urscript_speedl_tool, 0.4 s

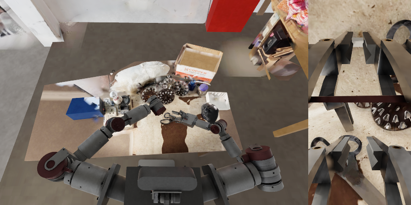R 149 1143 427, -69 54 48, 57 0 82, 26. L 52 1173 464, 16 97 17, 84 -5 -54, 15. Camera 1191, 1 91 42, 100 -1 0

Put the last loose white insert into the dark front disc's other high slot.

speedl(in_tool([0.000, 0.000, 0.000, 0.00, 0.00, 0.00]), a=5) # right
rq_move(172) # right
speedl(in_tool([-0.002, -0.002, -0.007, 0.01, -0.02, 0.00]), a=5) # left
rq_move(211) # left
